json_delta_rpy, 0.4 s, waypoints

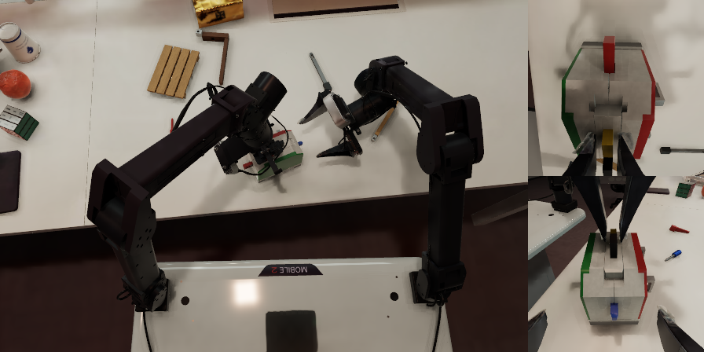R 337 -65 89, -36 88 -32, 93 38 0, 86. L 304 38 108, 9 -24 -97, 92 38 -1, 19. Camera -36 55 902, 33 0 -95, -3 -100 -1

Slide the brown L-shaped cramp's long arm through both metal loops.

{"right": {"rotation": {"roll": 0.0, "pitch": -0.1, "yaw": 0.0}, "grip": 1.00}, "left": {"position": {"x": -3.9, "y": 8.3, "z": 37.9}, "rotation": {"roll": -0.1, "pitch": 0.0, "yaw": 0.0}, "grip": 0.23}}
